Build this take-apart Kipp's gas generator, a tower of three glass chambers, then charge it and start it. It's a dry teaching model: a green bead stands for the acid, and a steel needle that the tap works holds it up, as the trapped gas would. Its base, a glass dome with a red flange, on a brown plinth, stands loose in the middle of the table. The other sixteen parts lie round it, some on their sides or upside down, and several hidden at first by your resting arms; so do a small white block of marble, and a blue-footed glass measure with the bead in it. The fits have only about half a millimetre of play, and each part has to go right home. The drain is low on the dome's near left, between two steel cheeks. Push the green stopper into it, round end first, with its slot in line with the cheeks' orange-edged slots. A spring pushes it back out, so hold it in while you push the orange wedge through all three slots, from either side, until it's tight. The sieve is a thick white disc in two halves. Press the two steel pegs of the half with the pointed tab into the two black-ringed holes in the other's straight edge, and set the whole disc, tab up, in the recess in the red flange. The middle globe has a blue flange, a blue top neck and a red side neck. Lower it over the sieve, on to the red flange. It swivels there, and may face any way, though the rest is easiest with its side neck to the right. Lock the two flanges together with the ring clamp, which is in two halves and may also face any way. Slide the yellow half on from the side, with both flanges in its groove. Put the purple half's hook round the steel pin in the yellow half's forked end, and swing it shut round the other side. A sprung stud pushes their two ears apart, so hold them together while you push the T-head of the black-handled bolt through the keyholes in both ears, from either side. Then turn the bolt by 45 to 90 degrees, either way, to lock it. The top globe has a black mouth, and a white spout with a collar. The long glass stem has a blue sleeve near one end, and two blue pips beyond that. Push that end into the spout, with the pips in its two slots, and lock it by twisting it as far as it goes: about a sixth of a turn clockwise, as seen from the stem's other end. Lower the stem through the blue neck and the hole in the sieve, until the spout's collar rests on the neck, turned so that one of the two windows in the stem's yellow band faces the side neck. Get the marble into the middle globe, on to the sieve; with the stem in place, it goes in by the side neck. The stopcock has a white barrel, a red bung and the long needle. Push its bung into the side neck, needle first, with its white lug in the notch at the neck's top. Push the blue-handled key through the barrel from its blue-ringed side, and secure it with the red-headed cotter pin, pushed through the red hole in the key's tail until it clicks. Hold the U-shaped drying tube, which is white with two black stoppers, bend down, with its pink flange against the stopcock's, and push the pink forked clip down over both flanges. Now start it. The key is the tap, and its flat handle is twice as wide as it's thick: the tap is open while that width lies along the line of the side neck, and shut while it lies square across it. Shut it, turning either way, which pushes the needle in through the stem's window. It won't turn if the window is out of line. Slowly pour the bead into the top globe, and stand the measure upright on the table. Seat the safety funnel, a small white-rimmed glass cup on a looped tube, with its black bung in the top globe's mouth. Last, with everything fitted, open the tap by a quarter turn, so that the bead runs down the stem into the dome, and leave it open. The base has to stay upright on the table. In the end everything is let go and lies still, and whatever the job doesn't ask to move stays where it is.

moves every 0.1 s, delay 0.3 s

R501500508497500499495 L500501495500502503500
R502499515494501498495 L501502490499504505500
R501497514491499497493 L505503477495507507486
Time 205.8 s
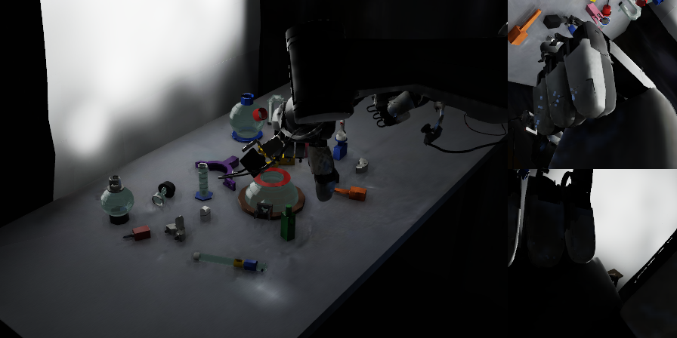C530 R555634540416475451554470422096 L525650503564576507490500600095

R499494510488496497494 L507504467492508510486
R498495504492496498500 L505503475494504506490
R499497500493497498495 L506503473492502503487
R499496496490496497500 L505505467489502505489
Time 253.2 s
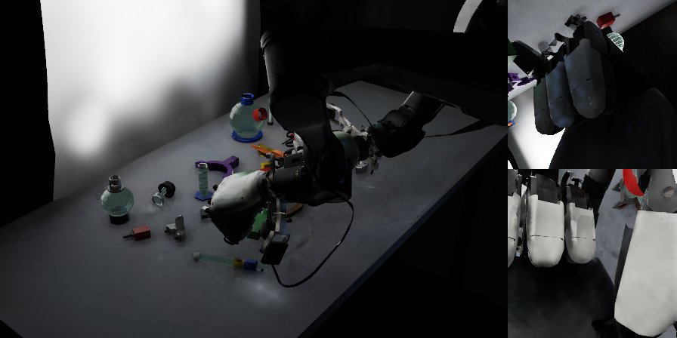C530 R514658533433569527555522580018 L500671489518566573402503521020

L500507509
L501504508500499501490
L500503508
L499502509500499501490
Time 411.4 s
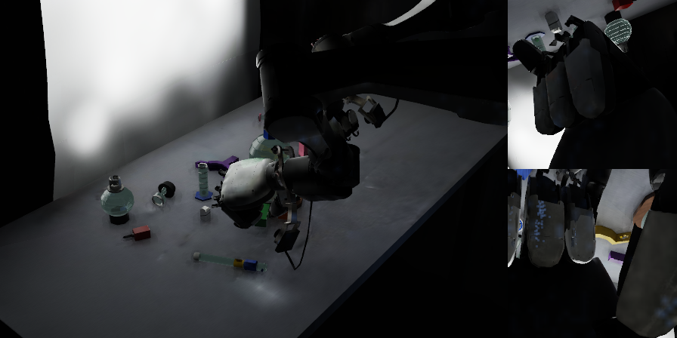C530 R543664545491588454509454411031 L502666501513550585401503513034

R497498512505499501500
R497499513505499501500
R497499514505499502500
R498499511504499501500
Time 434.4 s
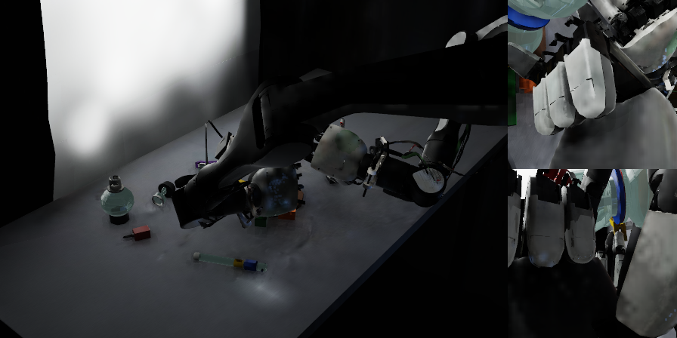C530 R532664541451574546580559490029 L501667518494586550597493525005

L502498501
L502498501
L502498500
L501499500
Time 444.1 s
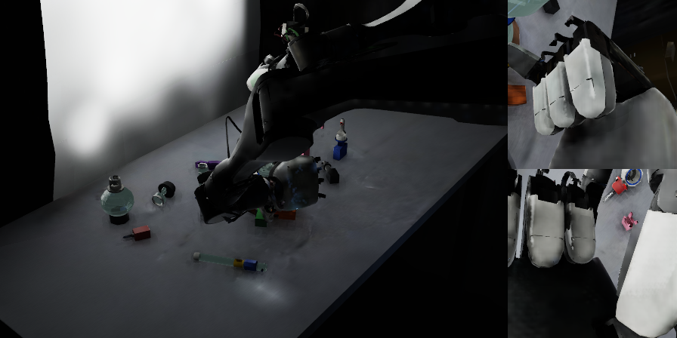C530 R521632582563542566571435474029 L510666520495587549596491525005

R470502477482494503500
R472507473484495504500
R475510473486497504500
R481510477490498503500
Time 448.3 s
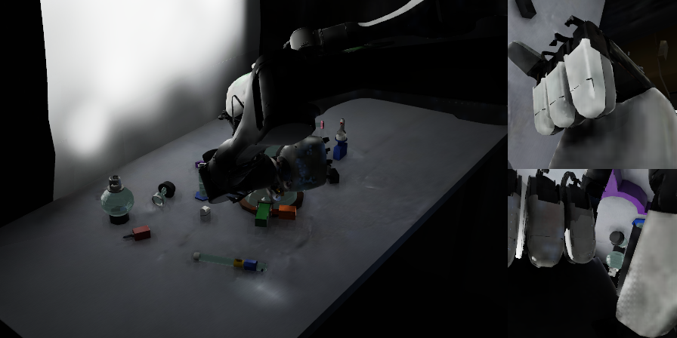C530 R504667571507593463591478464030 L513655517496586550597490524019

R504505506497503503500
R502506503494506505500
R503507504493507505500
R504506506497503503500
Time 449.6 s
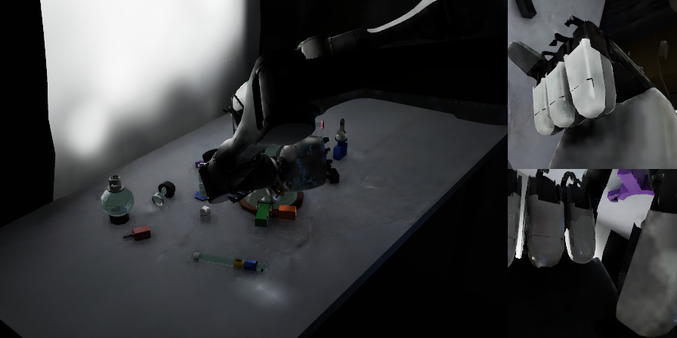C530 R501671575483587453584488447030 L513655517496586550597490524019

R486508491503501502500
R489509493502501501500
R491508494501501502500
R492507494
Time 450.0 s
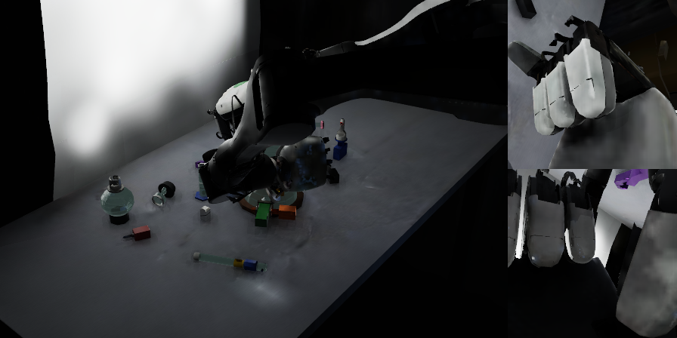C530 R492673569475586456583495444030 L513655517496586550597490524019

R495507496
R496507496
R496507494501500500500
R496508494
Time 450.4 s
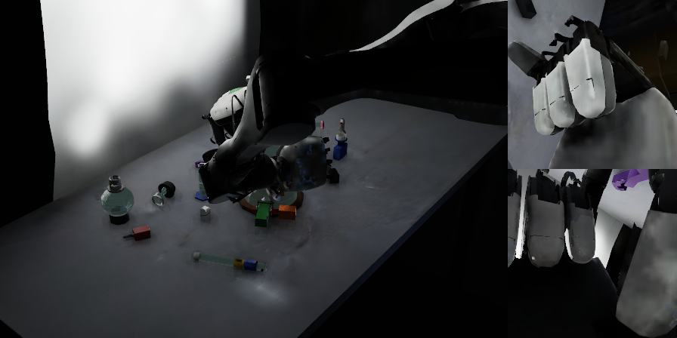C530 R490675569473587458581497442030 L513655517496586550597490524019

R497507495
R499504497500500500468
R500502499500500500468
R500500500500500500483
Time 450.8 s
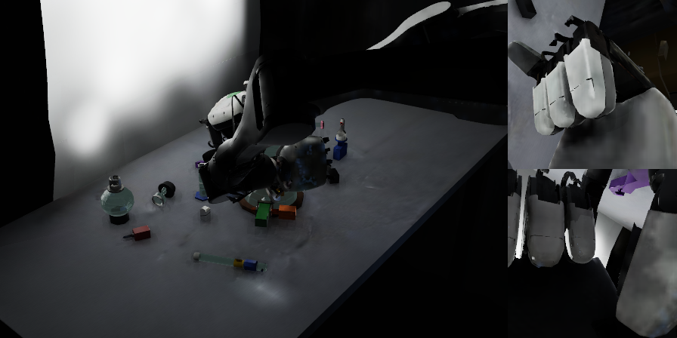C530 R488678568473587459581498442030 L513655517496586550597490524019

R500500500500500500488
R500500500500500500488
R500500500500500500488
hold
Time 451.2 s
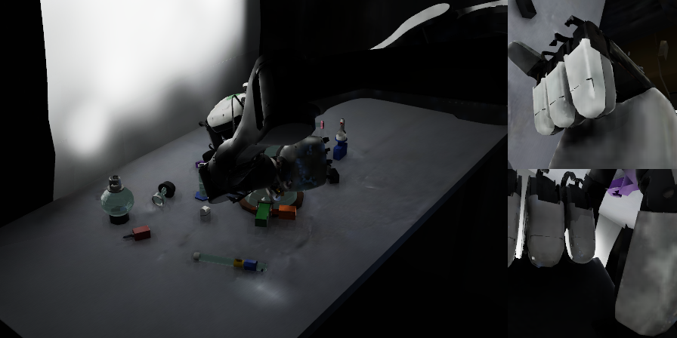C530 R488678567472587459581498442016 L513655517496586550597490524019

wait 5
R501489505503501499490 L503493493498500502500
R502478509506502499490 L506486486496501505500
R505471513509502497490 L504478481500500509500
R507467519512503496490 L499472480505497513500
R511466521512504496490 L493478483507495514500
R515467519513503495490 L491484486508495513500
R512476513509502497490 L493493490505496509500
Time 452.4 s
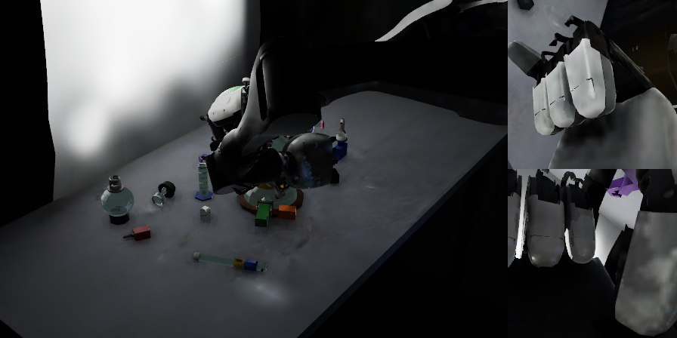C530 R491671571477593470580501441016 L514648512485585551597502525019

R515477510506501497490 L493498492504497508500
R522476511506500496490 L489497495506496509500
R522476510505501497490 L490499496505496508500
R527478509504500498490 L488501496505497509500
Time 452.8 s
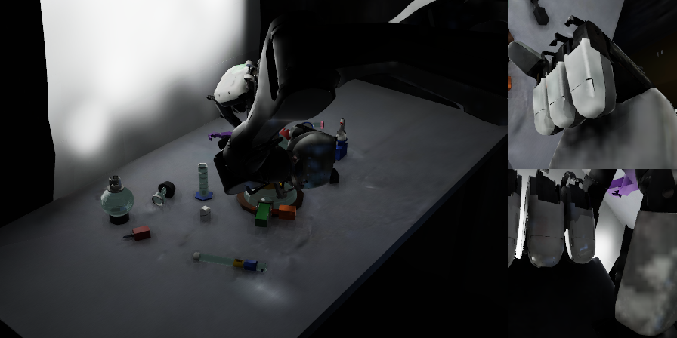C530 R496662576483597484580504440016 L510643509470575559594514531019

R532480505501498498490 L487502497506497510500
R530484503500498498490 L488503497504497509500
R532489499497497500490 L486505497504496509500
R535494493494496502490 L483503498506496511500
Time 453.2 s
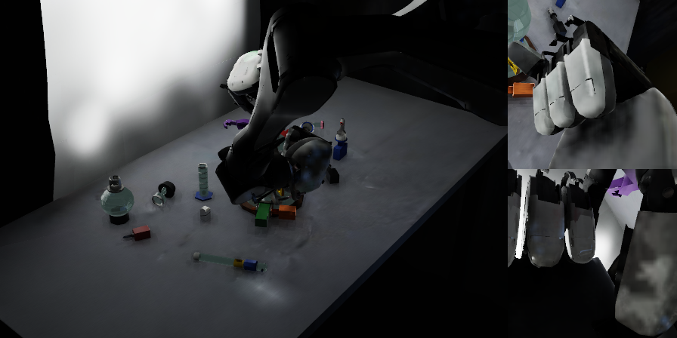C530 R506654577488599488581503442016 L505641508457563564590522538019

R531498492494496502490 L485506497504497509500
R529504489492496503490 L484507497503497511500
R529510483489495505490 L480506497505496514500
R522508488493496503490 L486507497503497509500
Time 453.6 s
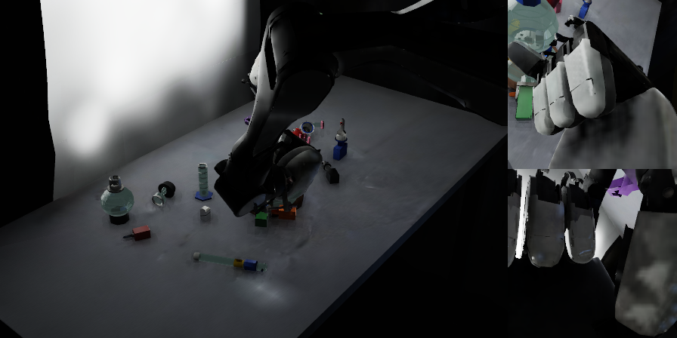C530 R517652575488598482584500445016 L498641508445551566583532545019

R517514490493496503490 L486509498503497509500
R513521484489497506490 L482507499505496513500
R510515489493497504490 L487508499503497508500
R507519490496496501490 L487510499503498509500
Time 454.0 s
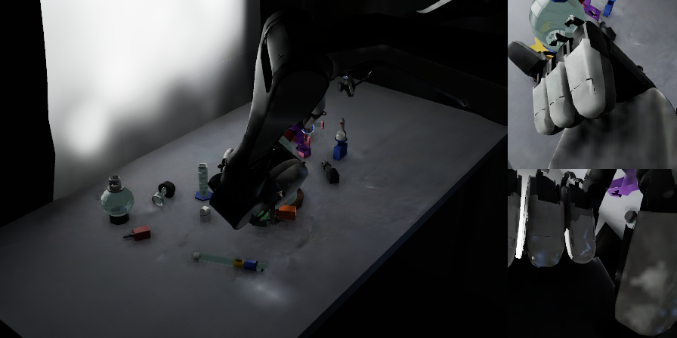C530 R524656568482593468586499449016 L492642507434536566575542552019

R500521486494497503490 L483508501506497514500
R495518483496497502490 L479510502507495515500
R492514484498498500490 L480512504507495515500
R492506488 L483512509508496514500
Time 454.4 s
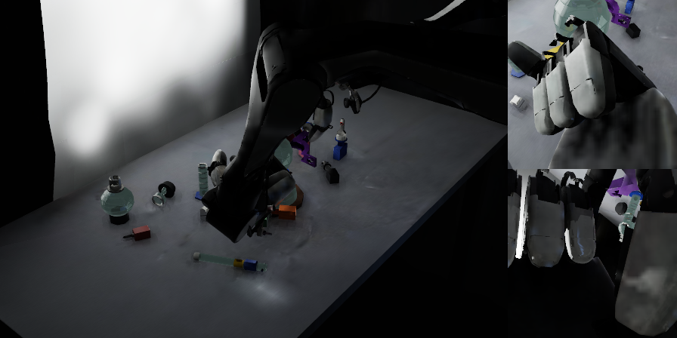C530 R525662563477587457588500452016 L484643507426518565564549559019

R494501494 L484511514510496513500
R498500498 L488508519512496512500
R499499502 L492506521512496509500
R499499502 L497504518509498505500
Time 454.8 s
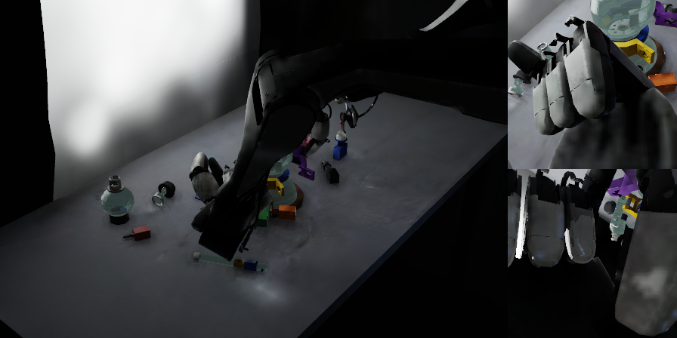C530 R524667557479586454589498455016 L476645509420494560547554569019

R499499502 L500503516507499503500
L500500514506499503500
L499499513506499503500
L500499511505500502500
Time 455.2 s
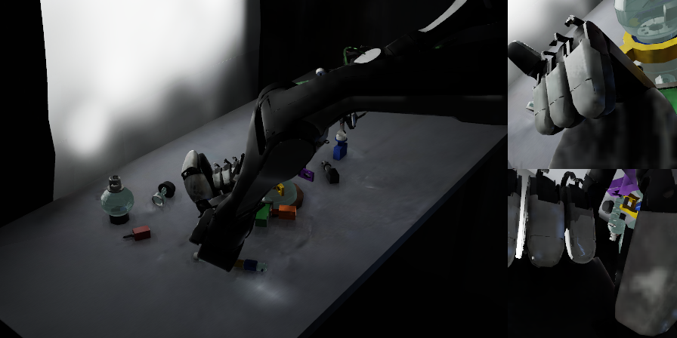C530 R524667558479586454589498454016 L473647515419479555539549578019

L501500510504500501500
L501499509504500501500
L500499509504500502500
L500499508504499502500
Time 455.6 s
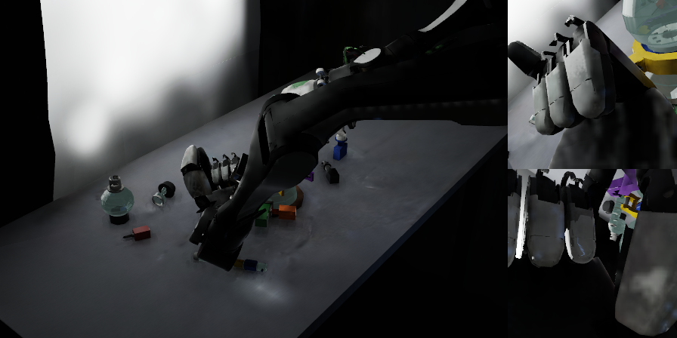C530 R524667558479586454589498454016 L472646519419473552537546581019

L501500505
L502501503
L502500501
hold
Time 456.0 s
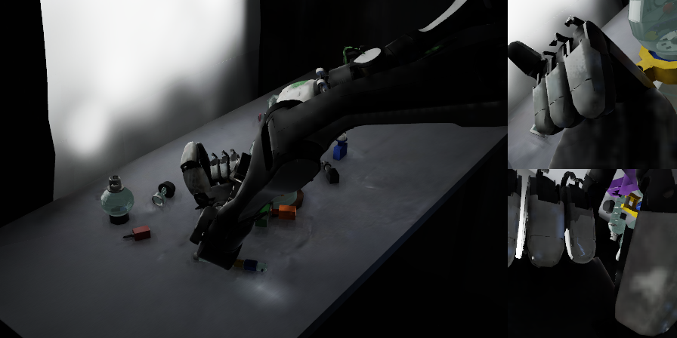C530 R523667558478586454589498454016 L472645521419469549535543584019

hold
R498500503500497501490
R495500506500495502490
R497501507500496501490
R498502507500496501490
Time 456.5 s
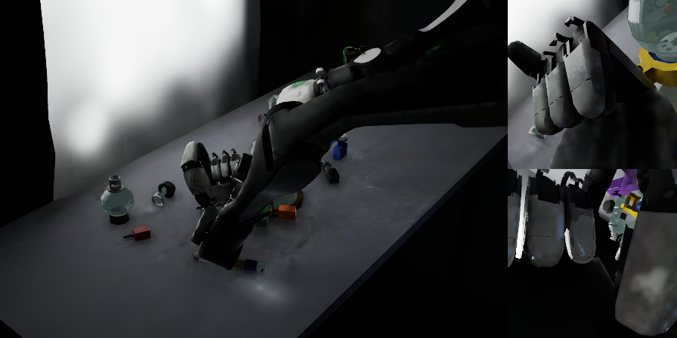C530 R523666558478586454589499455016 L472645522419469550535543584019

R497502505500495501490
R497502506501495501490
R501502502
R505502497
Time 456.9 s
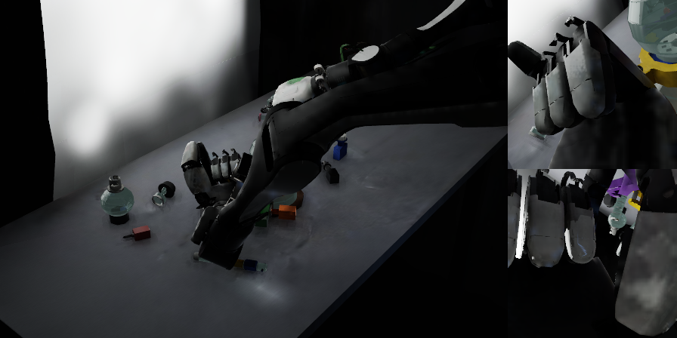C530 R520665560478585452592502461016 L472645522419468550535543584019

R505502497
R503502497
R502502498
R502502498
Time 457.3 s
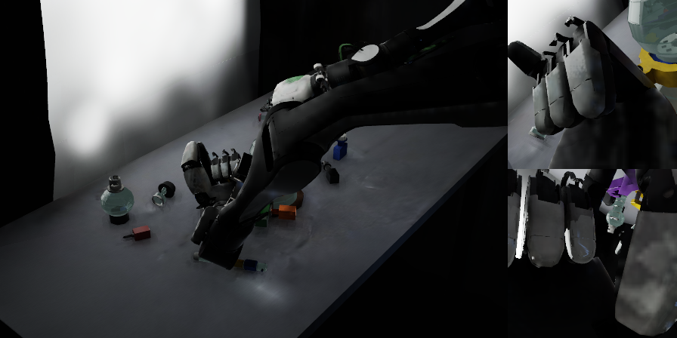C530 R521666561479585452593502463016 L472645522419468550535543584019

R502502499
hold
hold
hold
hold
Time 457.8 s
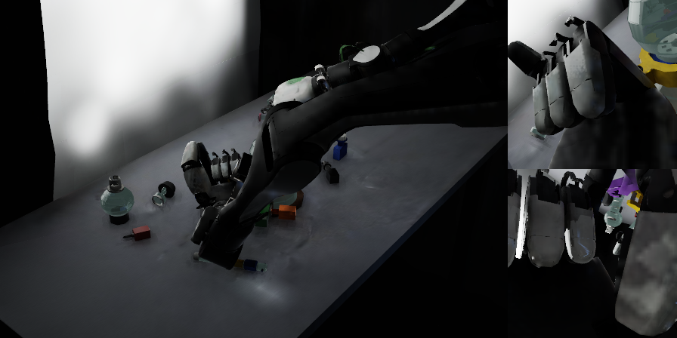C530 R521666561479585452593502463016 L472645522419468550535542584019

R497500500500499500490
R494499501500498500490
R493499501
R498500501
R502500497
R503500497
R502500498
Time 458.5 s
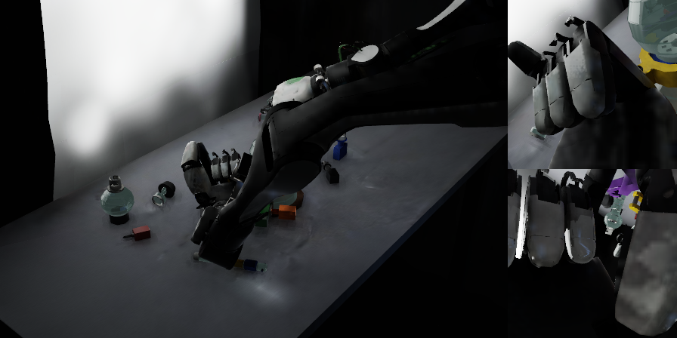C530 R521666562480586453593502464016 L472645522419468550535543584020

hold
hold
hold
hold
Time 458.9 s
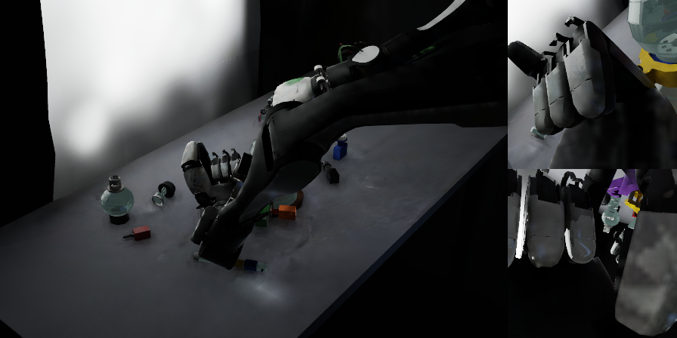C530 R521666560480585452594502465016 L472645522419468550535543584020

hold
R497500501501499500490
R494499502
R494499501
R499500500
R503500497
R504501498
R502501498
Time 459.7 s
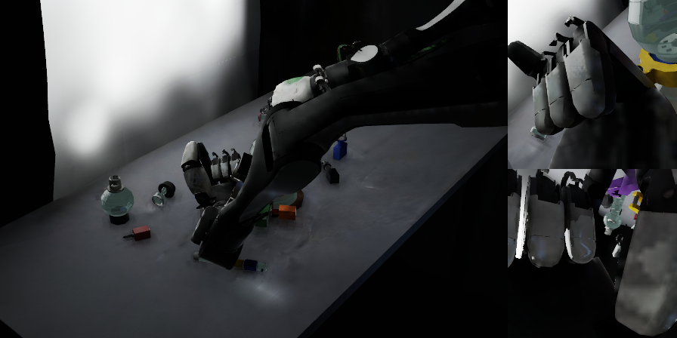C530 R520666562480586453593502464016 L472645522419468550535543584020

hold
hold
hold
hold
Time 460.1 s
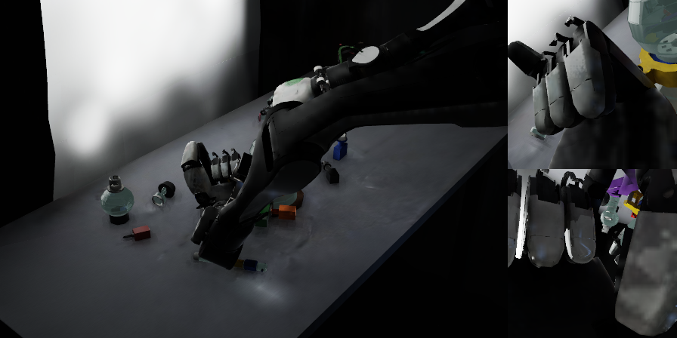C530 R521666560480586452594502466016 L472645522419468550535543584020

R497499501500500498490
R494499502500499497490
R494497498
R497496496
R499498494
R499499495500500499490
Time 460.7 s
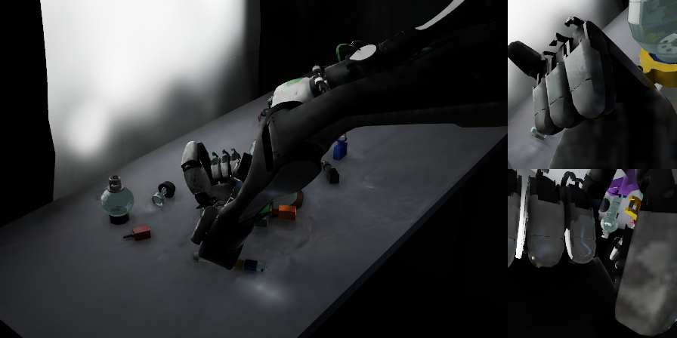C530 R521667562483587454594500465016 L472645522419468550535543584020

R498500495
R496499494
R496499494
R496499495
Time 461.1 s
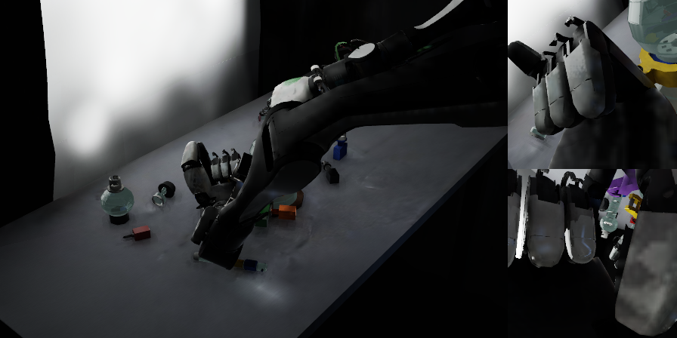C530 R521667561484587454594499465016 L472645522419468550535543584020

R496498495
R496498494
R497498494
R497498494
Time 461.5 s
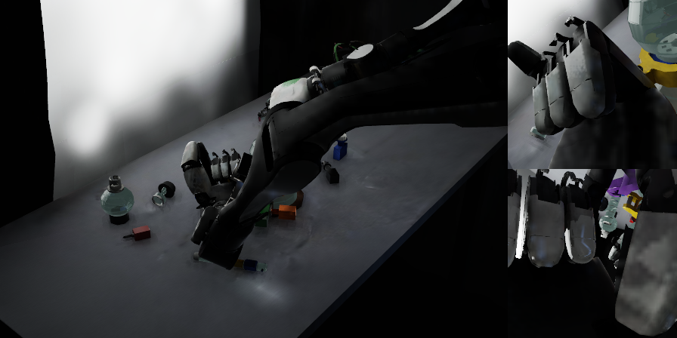C530 R520667560484587453594498465016 L472645522419468550535543584020

R496498496
R496498497
R496499497
R496499497
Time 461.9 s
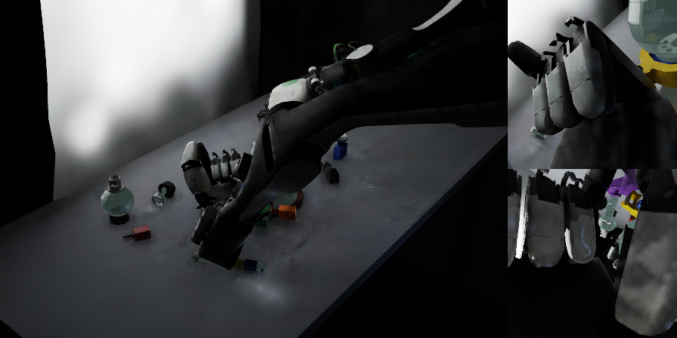C530 R520666558484587453594498465016 L472645522419468550535543584020

R496499496
R497499496
R499499496
R500499496
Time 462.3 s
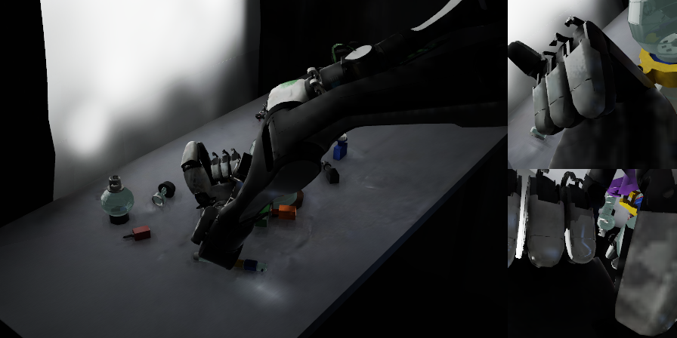C530 R519666557484587453594498466016 L472645522419468550535543584020

R503500497
R505501495
R504501496
R504501498
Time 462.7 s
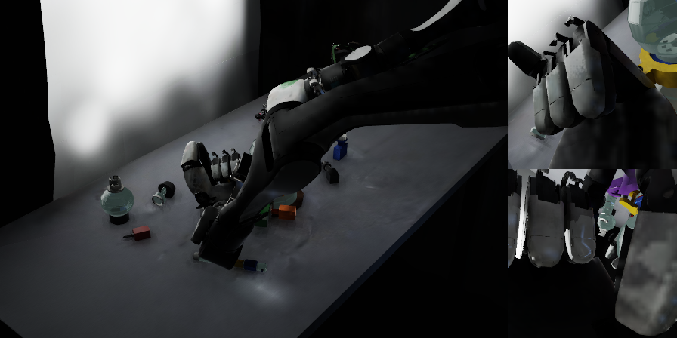C530 R519666556484587453594499465016 L472645522419468550535543584020

R504500498
R503500499
hold
hold
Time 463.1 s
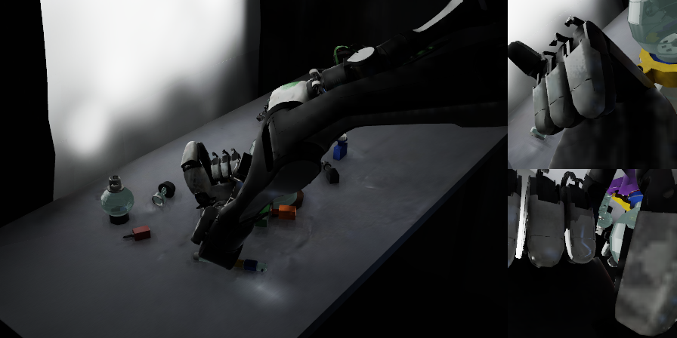C530 R520666554484587453594499466016 L472645522419468550535543584020

hold
R501500497500503500490
R502500495500505500490
R503500490500510500490
R504501488499515500490
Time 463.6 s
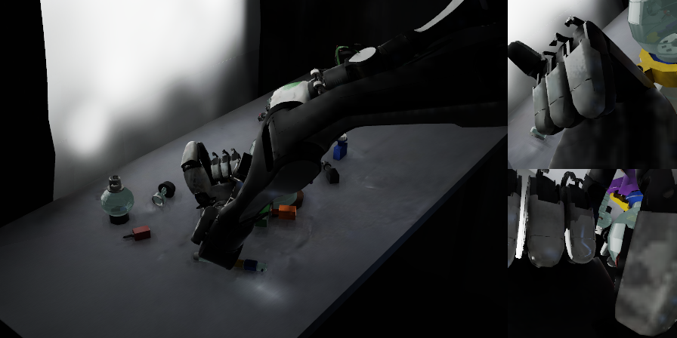C530 R520666554483587453594499465016 L472645522419468550535543584020

R503500486500516500490
R501499484500513500490
R499498486499508501490
R499500488499507500490
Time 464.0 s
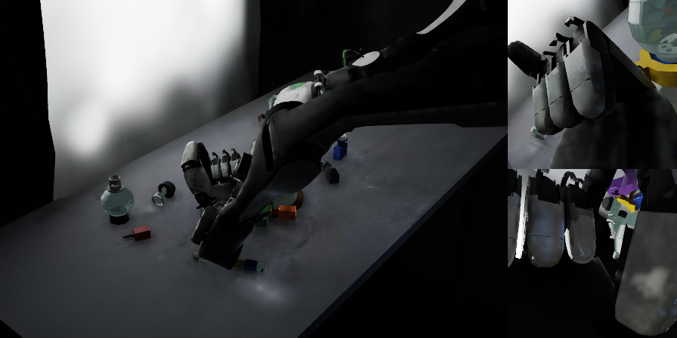C530 R522666553474587458585499447016 L472645522419468550535543584020

R500500489500509500490
R499499490500508500490
R499500489500508500490
R499500489499508500490
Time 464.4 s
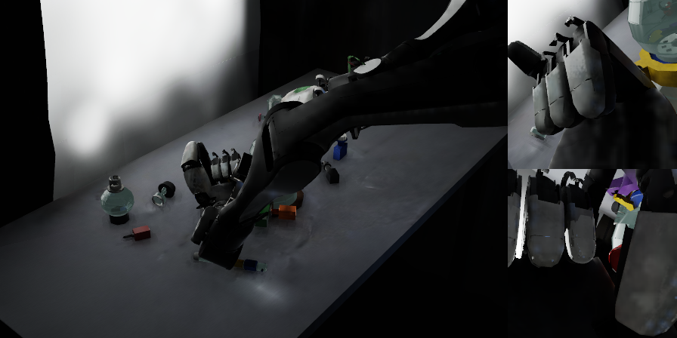C530 R523666550469587461577499436016 L472645522419468550535543584020

R498500490499505500490
R497499493
R496499494
R496499495
